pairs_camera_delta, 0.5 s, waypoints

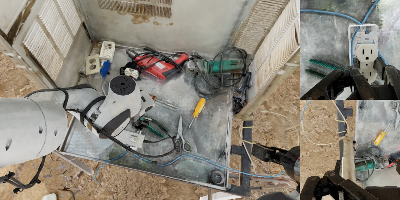R 320 130 574, 9 0 100, -98 -18 9, 88. L -71 114 897, 0 45 89, -97 -22 11, 34. Camera 954, 0 -45 -89

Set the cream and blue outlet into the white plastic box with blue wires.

L: position x=+1 y=+7 z=+3 rotation rx=+0.0 ry=-0.9 rz=-1.8 grip=-34
